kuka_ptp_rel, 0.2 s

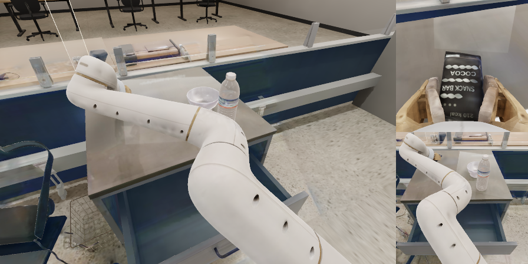R joints 41 51 13 24 -59 79 63, 922 163 59, 78 -25 -58, -31 -95 0, 59. Camera 202 191 432, 68 -34 -65, -45 -89 0

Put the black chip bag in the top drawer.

GRIP(17.6)
